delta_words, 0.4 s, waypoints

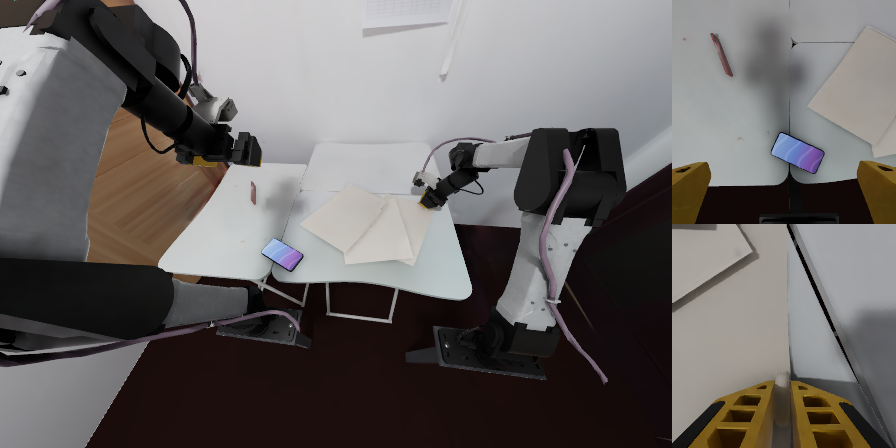R 293 538 489, -43 88 21, 49 3 87, 9. L -243 237 358, 6 88 46, 99 0 -11, 94. Camera 554, -5 80 60, 100 6 0

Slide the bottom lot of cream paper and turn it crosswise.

R right 1 up 10 away 5 tipaway 2 tipright 1 close 9 L right 0
